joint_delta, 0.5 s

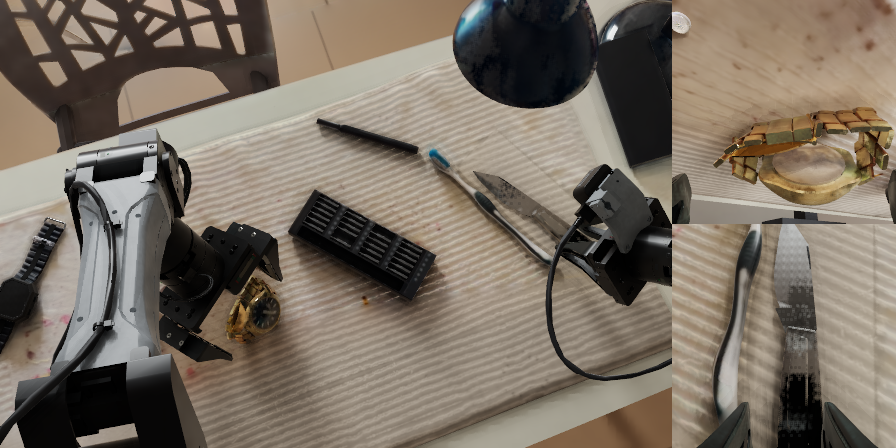R joints -26 87 32 -10 -33 -47, 298 -274 31, 55 33 -76, 49 -87 -2, 37. L joints -10 132 104 -82 22 -44, 345 106 46, -38 -32 -87, 63 -78 1, 98. Camera 159 71 824, 30 -11 -95, -35 -94 0

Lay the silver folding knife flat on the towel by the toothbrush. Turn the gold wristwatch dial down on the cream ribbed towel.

R502533494557502517499 L496522492528495495500
